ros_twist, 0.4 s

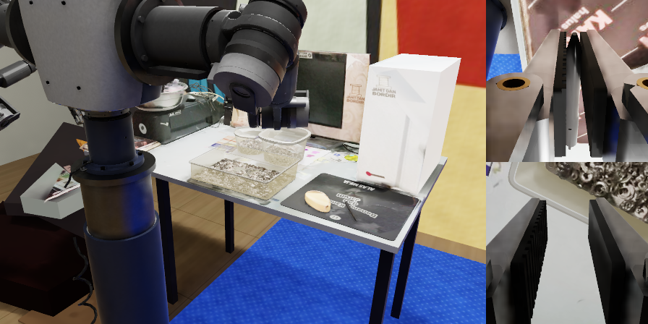R 478 16 171, 9 23 -97, -89 -41 -18, 20. L 344 542 59, 2 -47 -88, 100 3 0, 6. Camera -541 -698 539, 78 50 -39, 54 -84 0

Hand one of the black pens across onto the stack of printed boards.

right_twist: {linear: {x: 0.000, y: 0.000, z: 0.000}, angular: {x: 0.00, y: 0.00, z: 0.00}}
right_gripper: {position: 0.022}
left_twist: {linear: {x: 0.001, y: 0.000, z: -0.012}, angular: {x: 0.01, y: 0.00, z: -0.02}}
left_gripper: {position: 0.000}
